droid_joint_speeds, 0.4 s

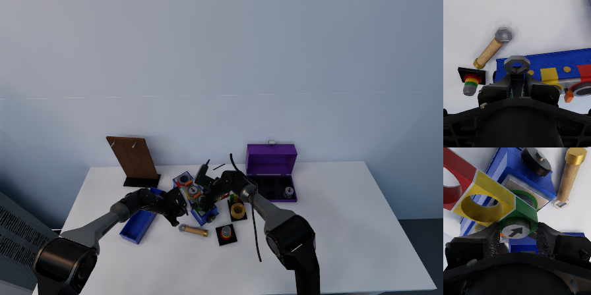R joints 29 116 -89 29 48 -56, 383 6 120, 16 48 -86, -94 34 2, 43. L joints -18 100 -61 -38 38 71, 344 96 102, 23 -44 -87, 89 45 0, 18. Camera -60 -53 916, 67 -2 -74, -3 -100 0

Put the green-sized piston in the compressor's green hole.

[0.00, 0.01, 0.00, 0.01, 0.00, -0.02, 0.56, 0.00, 0.00, 0.00, 0.00, 0.00, 0.00, 1.00]
